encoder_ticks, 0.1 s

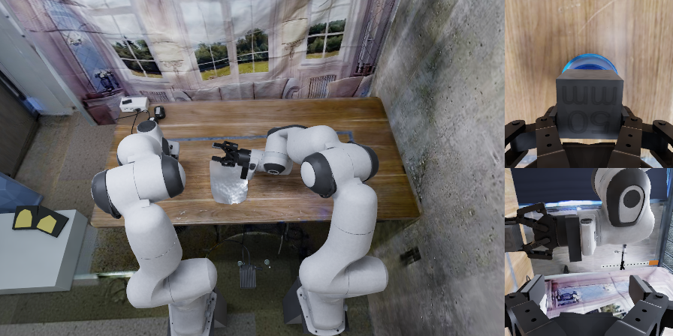R joints -2 32 23 -122 114 106 68, 535 157 221, 19 97 12, 4 -13 99, 85. L joints 10 22 4 -126 -3 148 61, 542 385 73, 1 1 -100, -100 0 0, 49. Camera -165 26 1256, 51 -2 -86, -5 -100 0
2021,2415,2308,657,3342,3251,2826,85,2159,2294,2095,615,2019,3728,2739,49

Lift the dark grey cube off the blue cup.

2021,2415,2308,657,3342,3251,2826,85,2179,2272,2082,616,1986,3700,2769,9
